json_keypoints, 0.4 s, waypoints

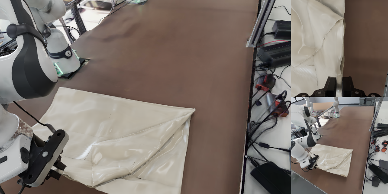R 469 -527 139, 3 1 -100, 10 -99 0, 9. Camera 833 -556 642, -34 57 -75, 91 39 -11
{"arm": {"points": [466.0, -527.5, 258.5, 467.6, -512.3, 138.6, 470.6, -541.3, 138.5]}}

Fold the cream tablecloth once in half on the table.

{"arm": {"points": [445.9, -399.4, 364.1, 445.3, -388.5, 244.2, 446.9, -408.7, 244.0]}}
